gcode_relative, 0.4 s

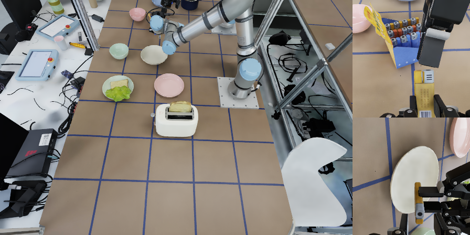R 539 -85 174, 25 68 -69, 0 71 70, 34. L 544 -33 138, 0 -71 -71, -100 0 1, 24. Camera 456 1138 999, -4 -49 -87, -100 -1 5

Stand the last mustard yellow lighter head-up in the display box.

T1 G91 G1 X-0.3 Y0.3 Z0.5 A0.0 B0.0 C0.0 S34.5
T2 G91 G1 X-0.4 Y0.8 Z-0.1 A0.0 B0.0 C0.0 S0.0
